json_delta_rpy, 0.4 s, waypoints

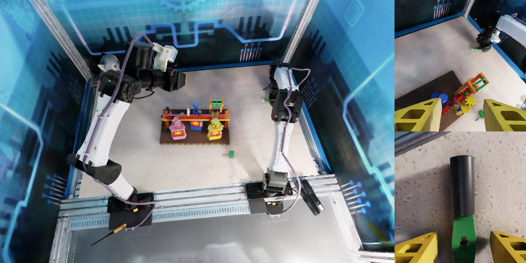R 461 -467 13, -12 -30 -95, -93 36 1, 42. L 323 36 423, 47 -69 -55, -63 -70 33, 33. Camera -185 9 982, 46 -2 -89, -9 -100 -2

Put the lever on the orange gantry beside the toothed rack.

{"right": {"position": {"x": -3.3, "y": 2.9, "z": 15.2}, "rotation": {"roll": -0.1, "pitch": 1.0, "yaw": 0.5}, "grip": 0.00}, "left": {"position": {"x": -0.1, "y": 0.0, "z": 0.1}}}
